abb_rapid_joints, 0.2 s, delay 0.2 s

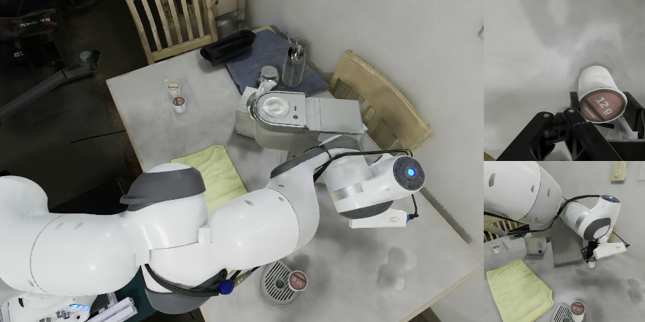R joints -39 68 38 -64 -21 128 -73, 767 -164 42, 15 27 -95, -87 50 0, 48. Camera 291 -336 888, 27 44 -86, 86 -51 0
MoveAbsJ [-39.4,68.0,37.9,-63.6,-20.7,127.7,-72.6], vmax, fine, tool0;
g_MoveTo 47.6;

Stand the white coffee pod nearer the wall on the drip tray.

MoveAbsJ [-43.7,60.8,40.2,-68.5,-19.1,124.1,-73.3], vmax, fine, tool0;
g_MoveTo 7.1;
